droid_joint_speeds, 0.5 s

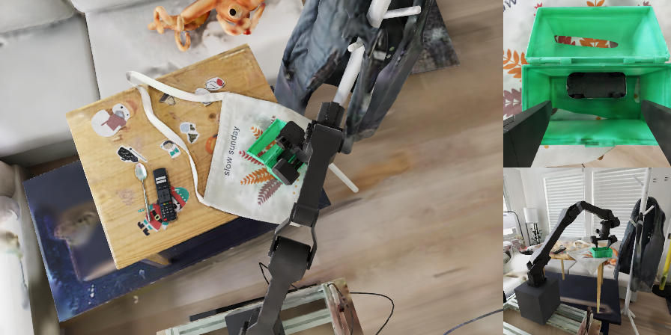R joints -34 131 115 -67 -18 -66, 423 -220 79, 28 19 -94, 54 -84 0, 79. Camera 113 -19 1105, 29 -7 -96, -26 -96 0

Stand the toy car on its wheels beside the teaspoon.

[0.03, 0.03, -0.08, 0.12, 0.00, 0.03, 0.08]
